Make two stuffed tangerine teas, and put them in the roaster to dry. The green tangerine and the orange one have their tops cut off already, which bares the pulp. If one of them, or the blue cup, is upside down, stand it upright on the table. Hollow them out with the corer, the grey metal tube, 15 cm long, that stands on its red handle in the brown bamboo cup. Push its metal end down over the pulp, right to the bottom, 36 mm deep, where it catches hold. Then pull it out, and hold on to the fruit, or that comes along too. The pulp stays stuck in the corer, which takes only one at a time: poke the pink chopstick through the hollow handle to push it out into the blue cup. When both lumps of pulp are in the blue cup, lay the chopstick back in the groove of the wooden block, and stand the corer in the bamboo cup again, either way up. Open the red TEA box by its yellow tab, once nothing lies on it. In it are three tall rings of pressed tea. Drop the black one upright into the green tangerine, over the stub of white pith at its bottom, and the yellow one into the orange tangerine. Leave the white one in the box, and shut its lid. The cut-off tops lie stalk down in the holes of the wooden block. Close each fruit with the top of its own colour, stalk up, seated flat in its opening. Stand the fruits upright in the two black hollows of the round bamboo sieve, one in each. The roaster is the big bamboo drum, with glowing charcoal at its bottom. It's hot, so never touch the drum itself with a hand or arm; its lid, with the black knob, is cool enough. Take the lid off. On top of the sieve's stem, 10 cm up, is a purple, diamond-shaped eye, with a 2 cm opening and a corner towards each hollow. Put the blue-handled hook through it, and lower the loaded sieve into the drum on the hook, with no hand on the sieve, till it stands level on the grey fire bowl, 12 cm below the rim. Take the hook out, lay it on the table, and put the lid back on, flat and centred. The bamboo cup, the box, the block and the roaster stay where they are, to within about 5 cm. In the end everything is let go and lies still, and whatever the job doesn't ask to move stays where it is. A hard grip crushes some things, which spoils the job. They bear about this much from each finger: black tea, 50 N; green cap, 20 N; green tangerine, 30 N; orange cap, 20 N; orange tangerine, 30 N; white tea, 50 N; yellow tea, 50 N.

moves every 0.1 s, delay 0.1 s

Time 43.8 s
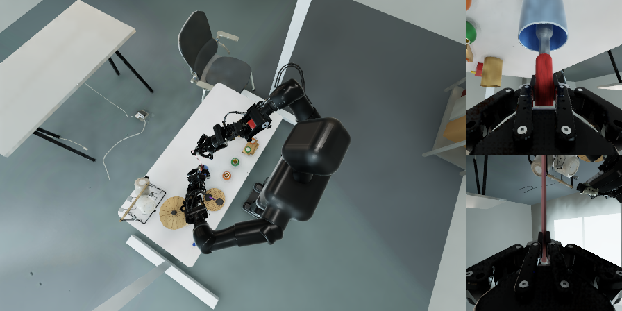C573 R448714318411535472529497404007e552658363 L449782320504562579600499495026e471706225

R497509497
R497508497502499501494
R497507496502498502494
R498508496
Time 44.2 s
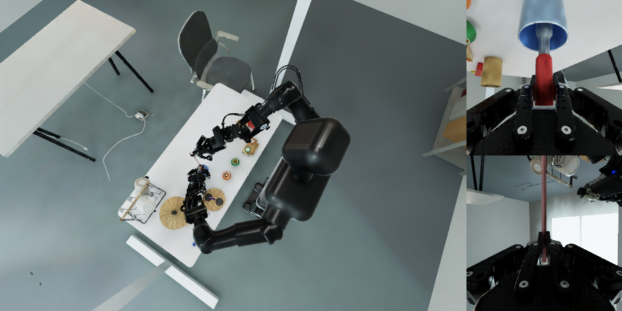C573 R447716317411533470532500405007e550660363 L449782320504561579600499495026e471706225

R499505498
R500503499
hold
hold
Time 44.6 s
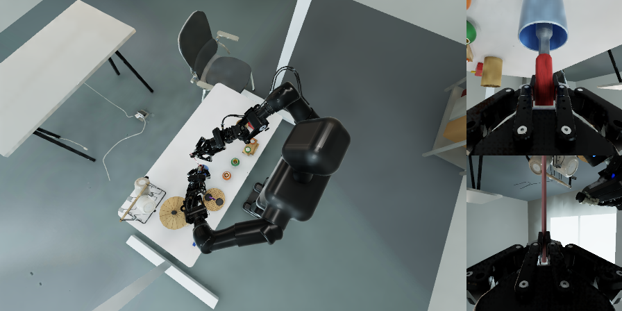C573 R446718316411533469533500405007e549661362 L449782320504561579600499495026e471706225

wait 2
R501505502
R502508502
R502507501
R501507499
R501507499
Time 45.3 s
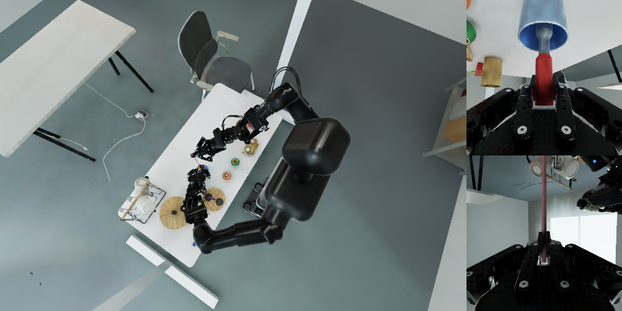C573 R447720317411533470532501405007e548662362 L449782320504561579600499495026e471706225

R501507500
R501507500e498508506
R500508500e497509506
R500507500
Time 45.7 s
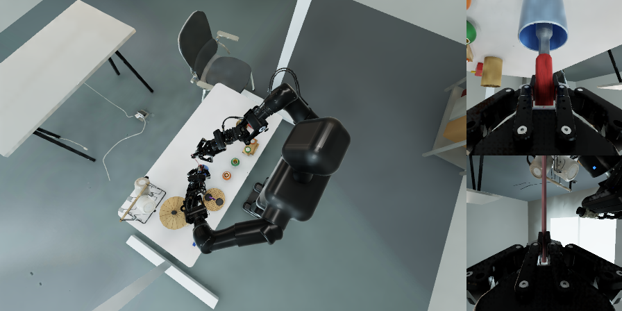C573 R447723316411533470533501405007e548664363 L449782320504561579600499495026e471706225

R500503500
hold
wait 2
R500515500
R500530500
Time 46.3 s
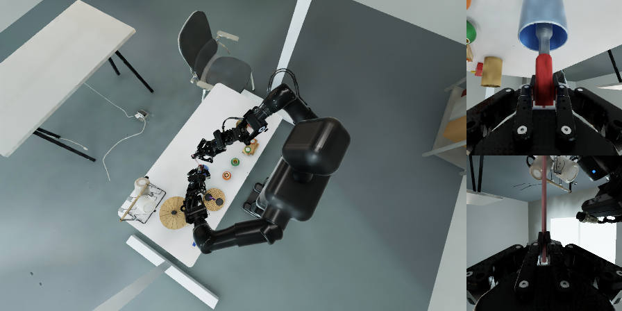C573 R447725316410533470532501405007e547666364 L449782320504561579600499495026e471706225

R501528500
R501528499
R500531500e491527505
R501528500e494525507
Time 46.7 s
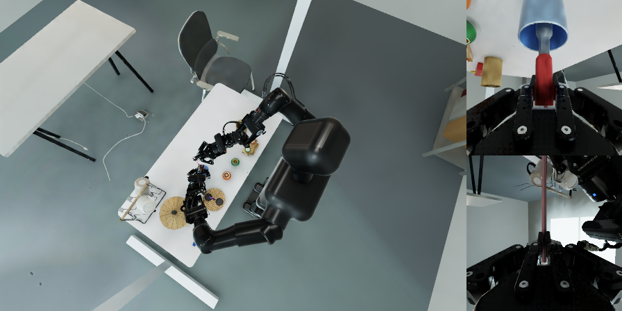C573 R447737317411533470533502406007e543674363 L449782320504561579600499495026e471706225

R501527500
R500528500
R501528499
R500521499e498524506
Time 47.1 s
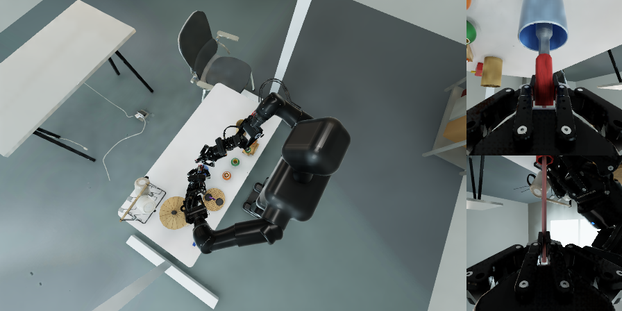C573 R447747317411533470532501405007e540682365 L449782320504561579600499495026e471706225

R500517499e500524509
R500512503
R500510502
R500510501
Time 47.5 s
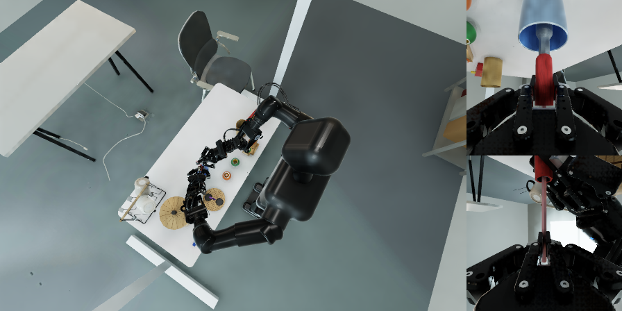C573 R447752316411533469533501405007e540689366 L449782320504562579600499495026e471706225

R501513500
R501508500e503513507
R501505500e504514508
R500507503
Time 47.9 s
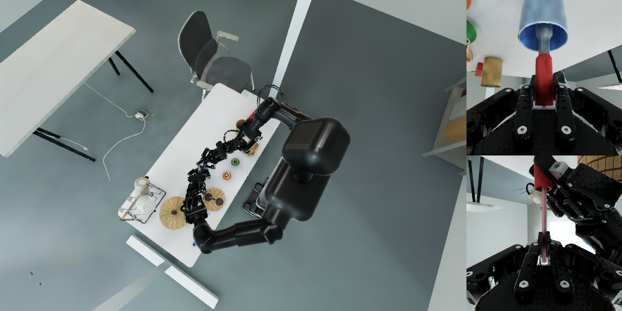C573 R447756316411533469533501406007e540693367 L449782320504562579600499495026e471706225

R500508501
R500508499
R500506499
R500503500e502508504
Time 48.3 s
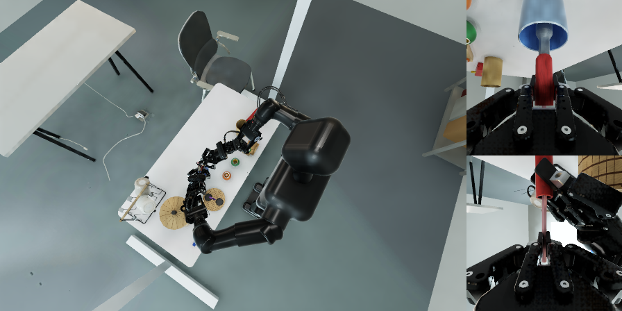C573 R447759317411533470532501405007e540696367 L449782320504561579600499495026e471706225

Re503506505
R500500502
hold
hold
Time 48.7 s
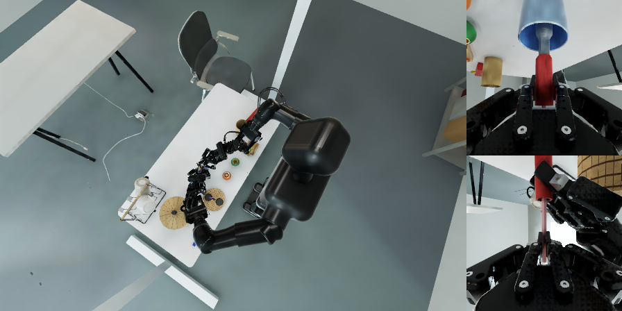C573 R447759316411533470532501405007e541696369 L449782320504561579600499495026e471706225

hold
R500485501
R500470500
R498462501
R498462501
R499462501
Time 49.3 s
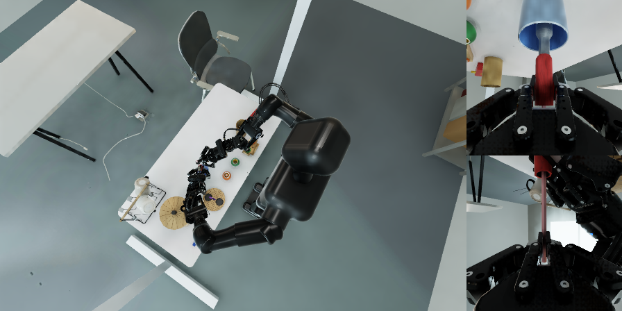C573 R447748316411534469532500405007e542690370 L449782320504561579600499495026e471706225

R499463501e508482508
R499463501e509483508
R499462502
R499463501
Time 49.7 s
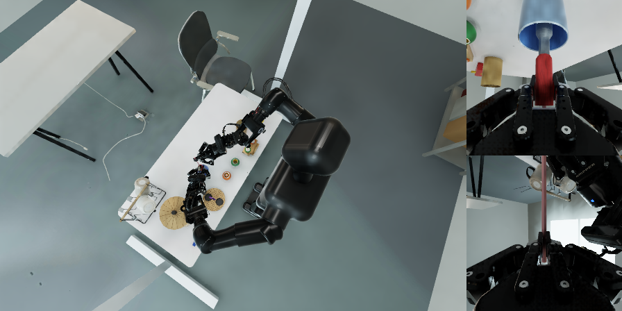C573 R447734316411534470532500405007e545682373 L449782320504561579600499495026e471706225

R499462502
R500462502
R500460502
R500475501
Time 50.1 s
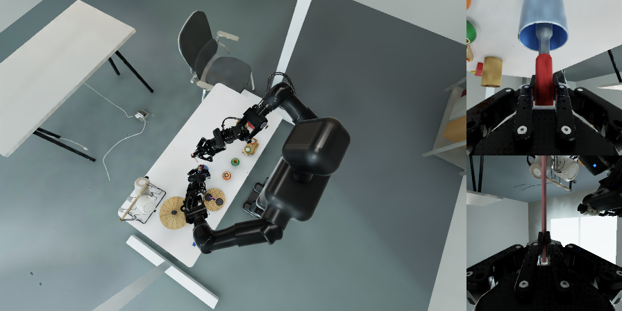C573 R447720317411534470532500405007e549675374 L449782320504561579600499495026e471706225

R507497512496505496494
R516513524492510490494
R512510519494507493494
R511512517495506494494
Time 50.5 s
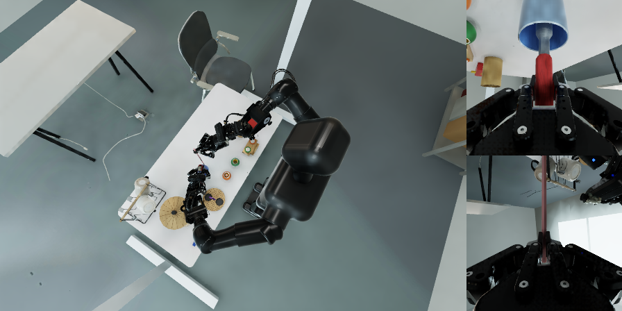C573 R450718322411538474524492403007e553673377 L449782320504561579600499495026e471706225

R515519521493509492494
R512516519494508493494
R513516518493507493494 L500488500
R516519521492509492494e511497507 L500475500
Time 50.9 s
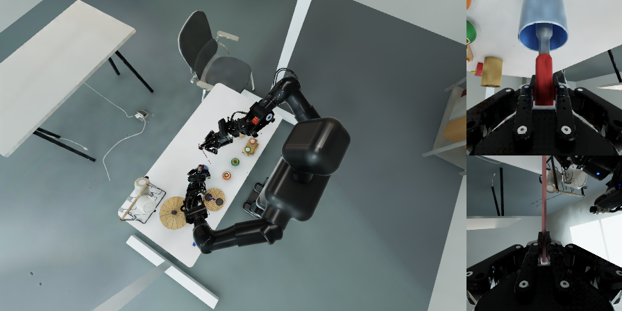C573 R456725329413545480513481403007e556674380 L450782320504562579600499495026e471705224

R513517519494508493494e509493504 L498475500
R513514518495508494494 L498475499
R517518520493509493494 L499473498
R515517518494508493494 L498476500e500482496
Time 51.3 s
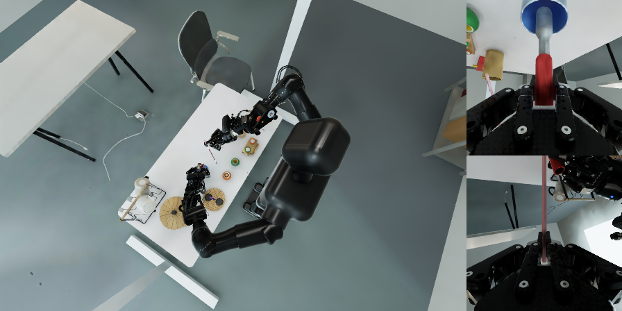C573 R462732337416552485499471404007e560673383 L450772320504562579600499495026e471700222

R515518518494508493494e509496504 L506476499500502500490e501481494
R517520520492510492494e510495504 L515472499500503501490
R514515517495507494494 L512476499
R512512513495506495494 L520491497501503500490
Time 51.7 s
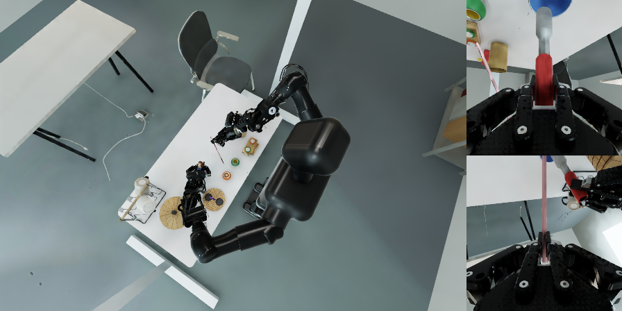C573 R469740344420559490483462409007e563673385 L453762320506561579600500493026e472693219

R515516514494508493494 L530502496500505500490
R516518516494509493494e507497503 L538506495500506500490
R510511510496505496494e504493499 L523504496500503499490
R509509508496504496494 L522509495499503499490
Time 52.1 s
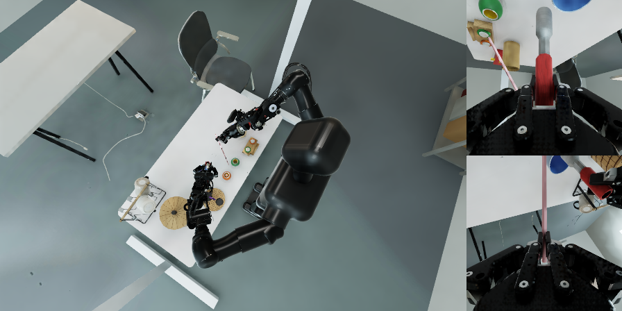C573 R474746350424565493471457415007e566673387 L464761319510561579599500487026e473692216

R512512511494507495494 L527514495499503500490
R516517514494509493494 L537518494499505499490
R511512509496505495494e503497500 L524512496500503499490
R510511508496505496494e503495500 L523512496500503499490
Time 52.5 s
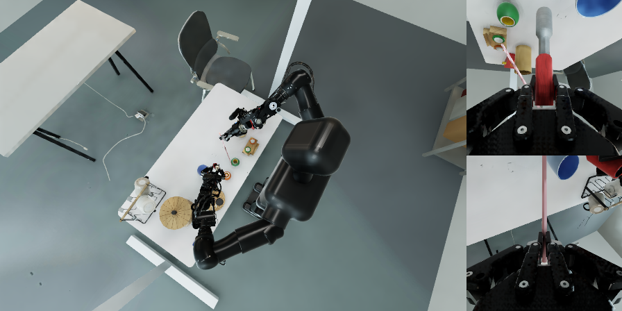C573 R479751354429570495460453421007e569673388 L475766318514561578598500482026e473693214

R513513511495507495494 L528515495499504500490
R516516512494509494494 L536518494499504499490
R520521514492510492494 L525521496500503499490
R523524516491512491494 L516526497
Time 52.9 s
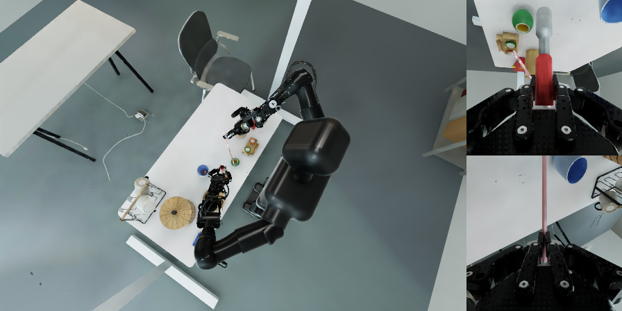C573 R485757358434575496448450430007e570673389 L485771316517561577597501478026e473695214

R516517512494508494494e505500503 L507520498
R516516511494508494494e505499502 L506513499
R520519512492510492494 L504511499
R515515511494508494494 L503509498
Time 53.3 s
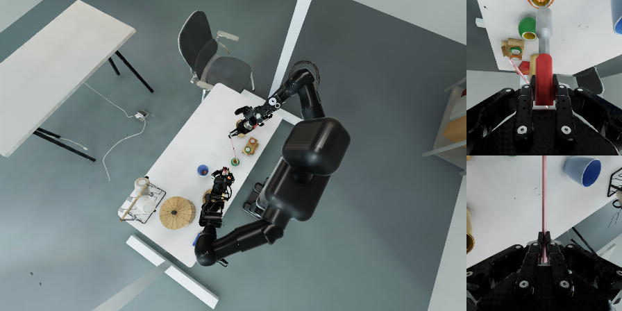C573 R493765362441581496434449444007e573674391 L487778316518561577597501477026e473699216

R516516511494509494494 L502505499
R521520512492511492494 L501502500
R517516510495508494494 L501501499
R517516510495509494494
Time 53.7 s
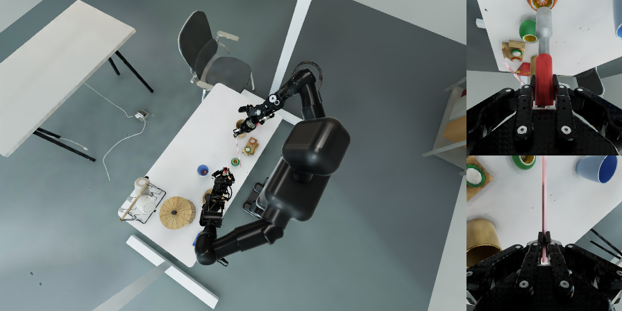C573 R501772366448585495423451458007e577677393 L488779315518561577597500477026e473700216

R522521510492512492494
R517516509494508494494e504502502
R518516509494508494494e504501501
R521518511493511493494
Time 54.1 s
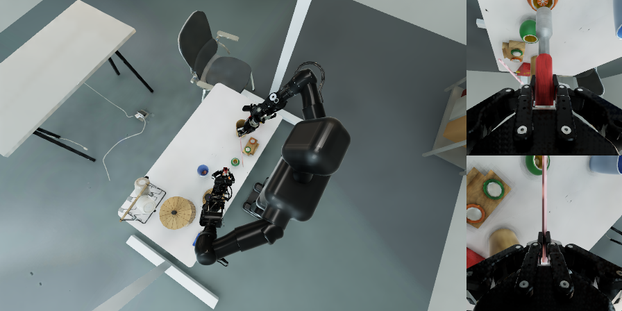C573 R508779369455589493415455473007e579679394 L488779315518561577597500477026e473700216

R516515509495508495494
R517515508494509494494
R523520509492512492494
R518516508495508494494
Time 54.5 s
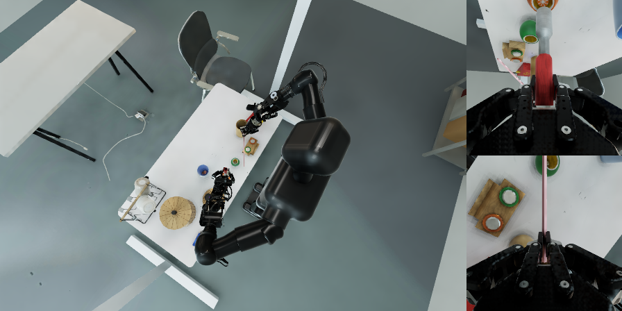C573 R516785372462592490408461490007e581681395 L488779315518561577597500477026e473700216

R519516507495508494494
R523519508492512493494
R518515508495509494494
R519515508495509494494
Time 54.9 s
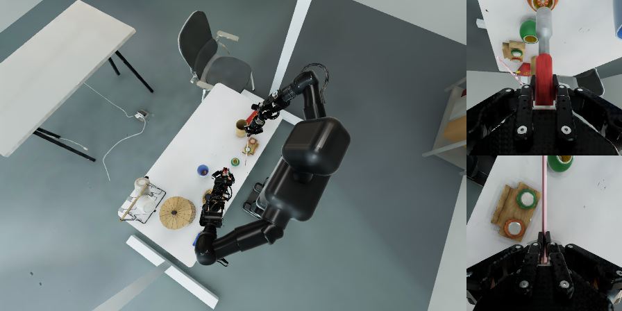C573 R524792375469594486405469506007e584685396 L488779315518561577597500477026e473700216

R524519507492512493494
R520515507495509494494
R520515507495509494494e501504501
R524518507492512493494e501507501
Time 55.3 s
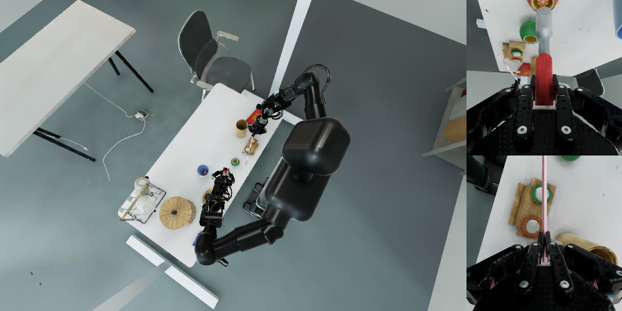C573 R532798377474595482405478521007e586687397 L488779315518561577597500477026e473700216

R519515506495508494494
R519515506496508494494
R524519506493512493494
R520515505495509494494
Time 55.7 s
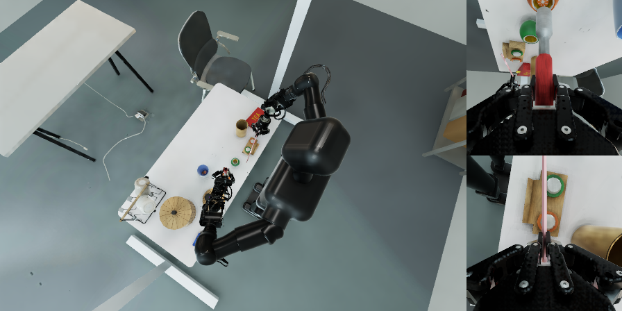C573 R540804379479595476408489536007e586690398 L488779315518561577597500477026e473700216

R516516504497506496494
R513519503496506497494
R513518502497505496494
R507517501499502498494
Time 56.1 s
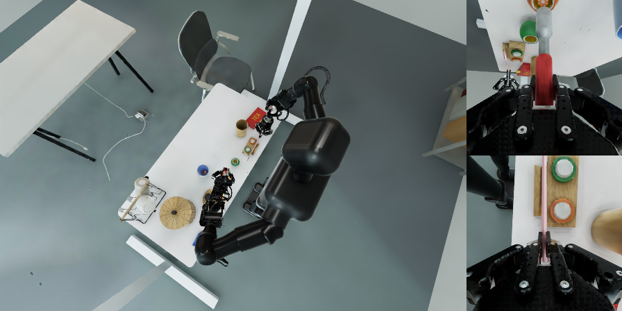C573 R546810381482594473411496546007e587695398 L488779315518561577597500477026e473700216

R503516499
R502514499499500499494
R500511499e490507498
R499507499
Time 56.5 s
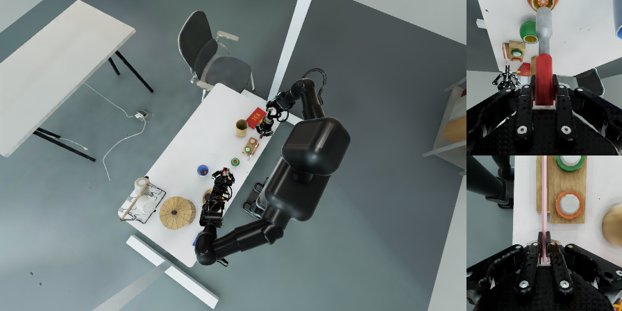C573 R548817381483594472412498548007e585699397 L488779315518561577597500477026e473700216

R500506499
R499506499
R501508499
R501507499
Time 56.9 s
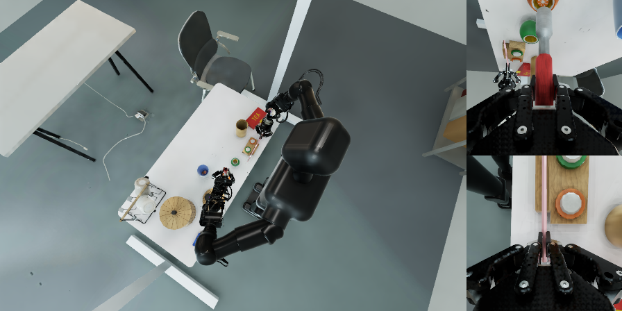C573 R548819381483594472412498547007e583700397 L488779315518561577597500477026e473700216

R500505499
R499504499
R499503499500500501524
R499501499500500500524
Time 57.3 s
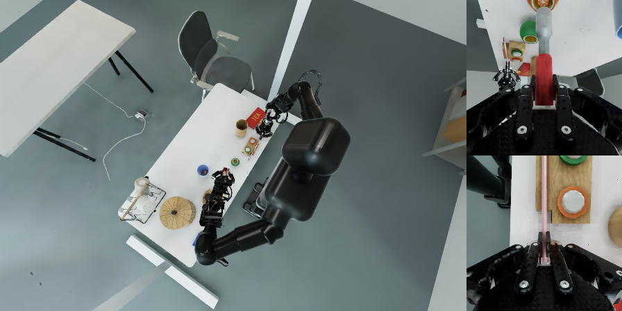C573 R548821381483594472412498547009e582702397 L488779315518561577597500477026e473700216

R500500499500500500519
R499500499500500500505
hold
hold
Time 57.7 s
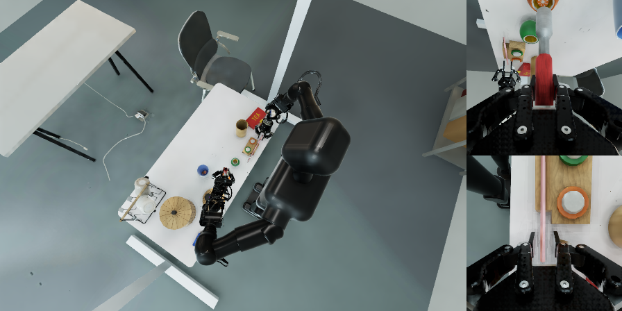C573 R548821380483595472412498548029e583701397 L488779315518561577597500477026e473700216

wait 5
R502484505
R505468509
R495474497498502502540
R484487479495503504540
R480492469494502504540
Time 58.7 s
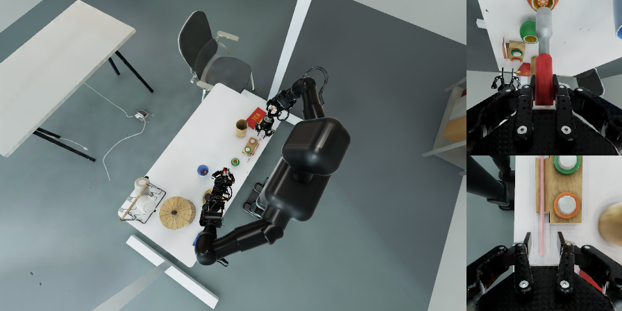C573 R546812380481594470413498549050e585696398 L488779315518561577597500477026e473700216

R480495470495502503524
R479497470495502503513
R478498468495502503500
R487500478496501502500
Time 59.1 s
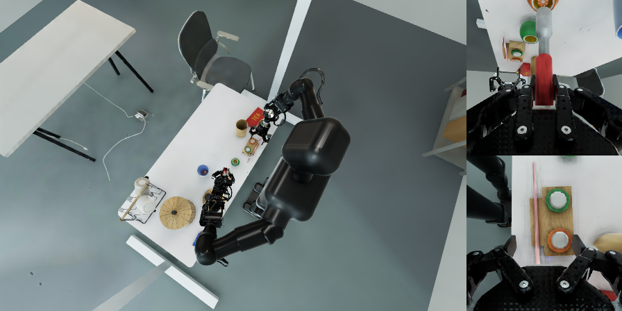C573 R537810368475590465415497552083e583697397 L488779315518561577597500477026e473700216

R486499479496501502500
R481499476496503503500
R477498470495502503500
R487500479496501501500
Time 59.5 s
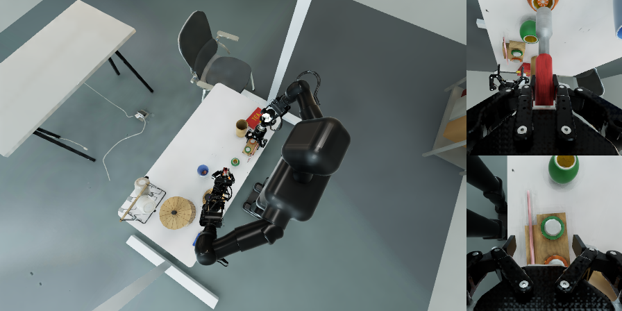C573 R528809357470586460417497555084e579701396 L488779315518561577597500477026e473700216

R485500481497501502500
R480500477496502503500
R476498470495502503500
R486500481497502501500
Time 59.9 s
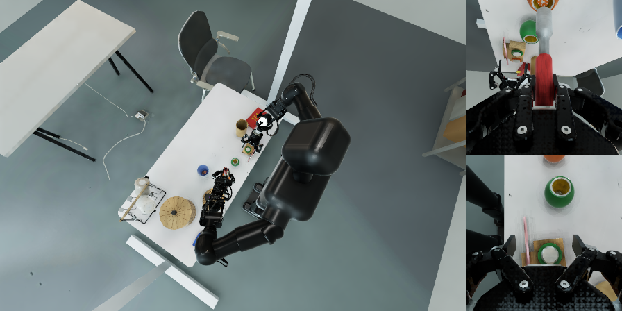C573 R521809350466584457418497557084e575704395 L488779315518561577597500477026e473700216

R485500481497502502500
R480500477497502503500
R476498470495502503500
R486499480497501501500e495512495
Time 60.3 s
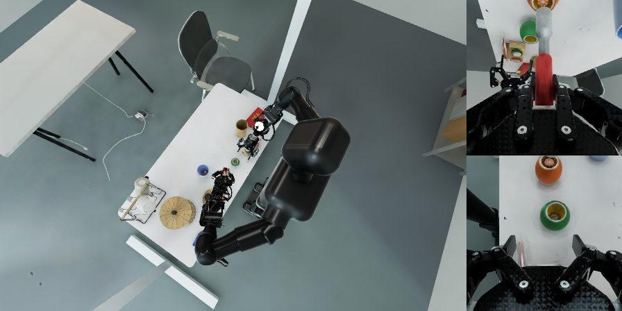C573 R512808340461579453420497561084e570708392 L488779315518561577597500477026e473700216

R486500481497501501500e496513494
R481501476496503502500
R479501472496503503500
R487501479497501502500
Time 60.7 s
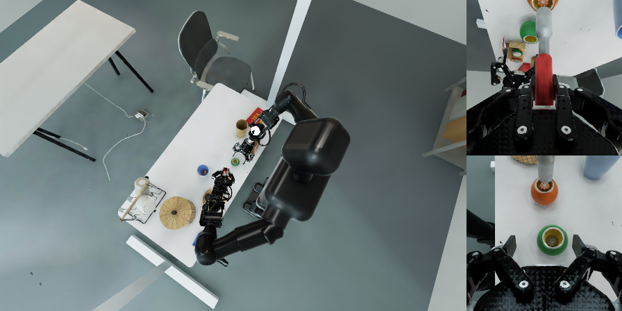C573 R505808333458577452422497563084e567712389 L488779315518561577597500477026e473700216

R489501484497501501500
R488501485498502501500
R489501484498502501500
R492501487498501501500
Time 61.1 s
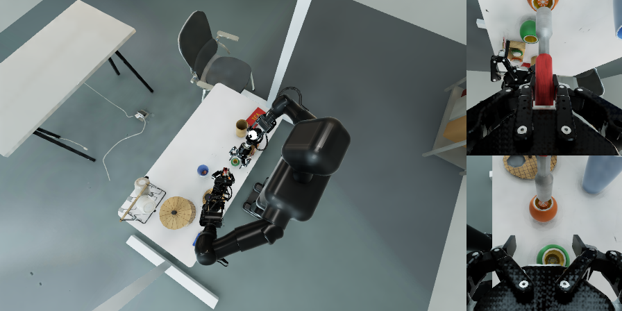C573 R499808326455574450424497565084e564716386 L488779315518561577597500477026e473700216

R494501491
R495500492499501501500
R495500493
R496501494499501500500
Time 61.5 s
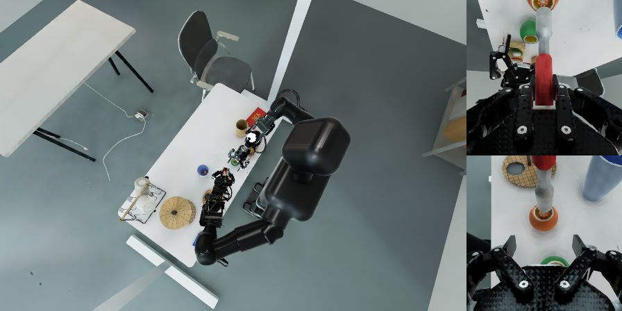C573 R497808323454573449424497565084e562718384 L488779315518561577597500477026e473700216

R496501494
R496501494499501501500
R497501496
R499501498
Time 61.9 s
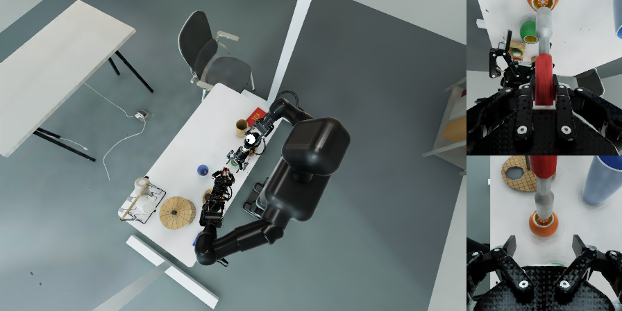C573 R495808320452572449425497566084e561719383 L488779315518561577597500477026e473700216

hold
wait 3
L500504500
L500508500
L500510500
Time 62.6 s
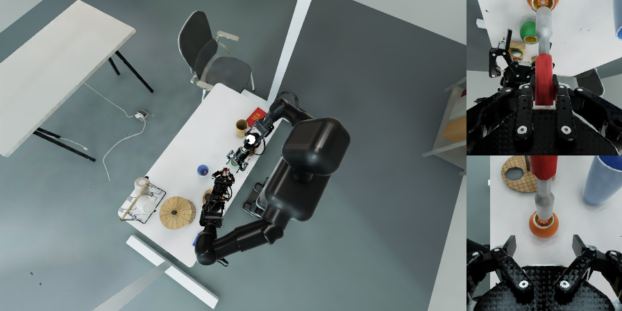C573 R495809320452572449425497566084e561719383 L488780315518561577597500477026e473701216

L500510500
L500510501
L500510501
L500510501
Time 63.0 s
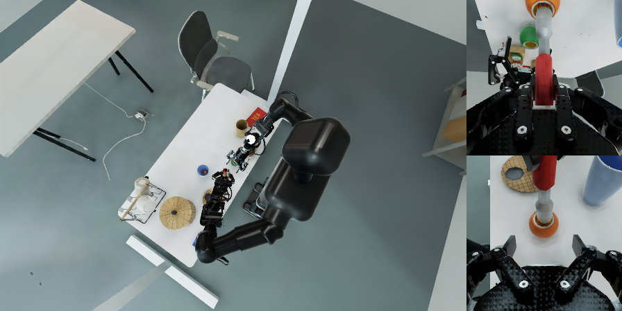C573 R495809320452572449425497566084e561719383 L488784315518561577597500477026e473703218

L500510500
L500510500
L500510501
L500510501
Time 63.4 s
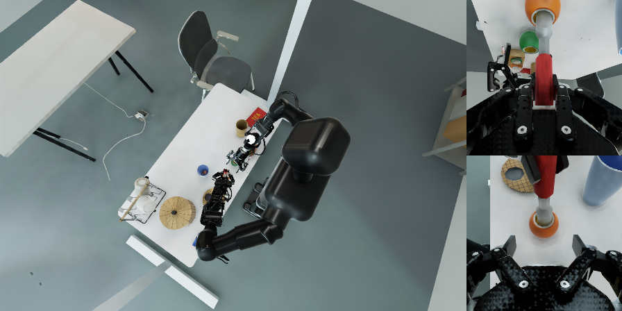C573 R495809320452572449425497566084e561719383 L488788315518561577597500477026e473705219

L501510501
L500510500
L500509500
L500507501
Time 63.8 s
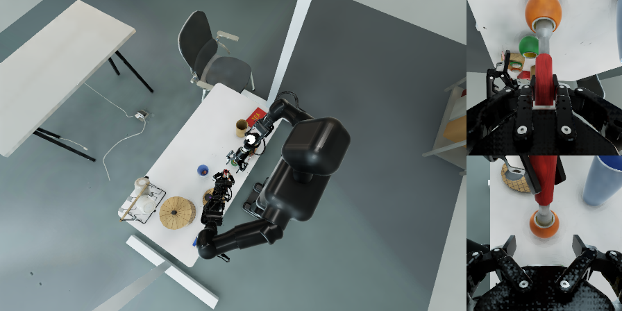C573 R495809320452572449425497566084e561719383 L488791315518561577597500477026e473708220

L501507500
L501507500
L500507500
L500506501
